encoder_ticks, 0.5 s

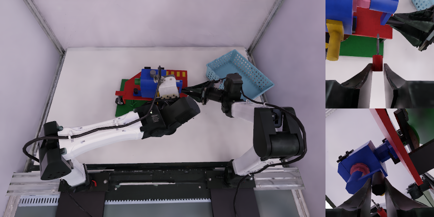R joints 1 95 40 28 -56 94, 353 -137 162, 48 84 -25, -49 3 -87, 17. L joints -69 100 88 -38 -46 -59, 248 -69 223, 84 -16 -52, -2 -96 27, 14. Camera -89 -10 837, 47 -2 -88, -2 -100 1
2064,3130,2499,2370,1414,3112,17,1260,3186,3046,1616,1520,1376,14

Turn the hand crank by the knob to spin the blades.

2060,3174,2569,2337,1410,3106,0,1260,3186,3046,1616,1520,1376,0
